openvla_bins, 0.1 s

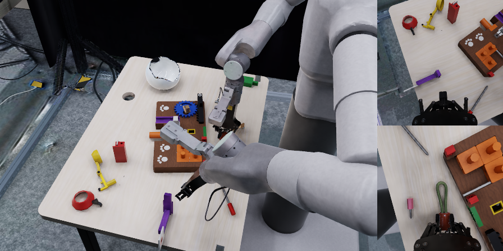R 119 33 1282, -11 84 54, -91 -30 29, 21. L -7 161 998, -41 39 82, 56 -60 57, 0. Camera 984, 0 -69 -72

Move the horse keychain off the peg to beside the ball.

125 117 136 128 126 126 0 128 128 128 128 128 128 1
